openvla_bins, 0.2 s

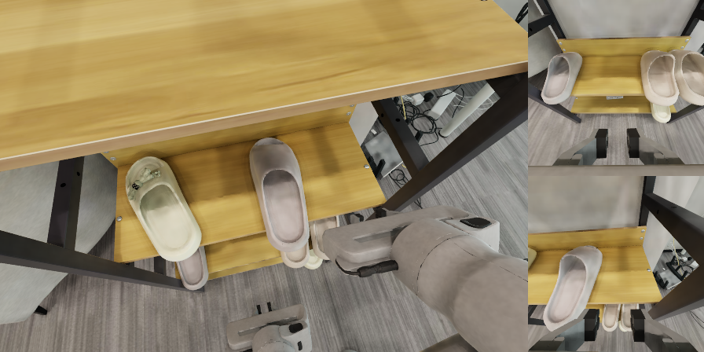R 175 69 421, -17 -22 96, 98 -18 13, 31. L 1 353 684, -14 -18 97, 97 -21 10, 20. Camera 1216, -1 -45 -89

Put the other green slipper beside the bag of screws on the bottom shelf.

149 132 122 128 132 127 104 122 120 108 129 127 124 69
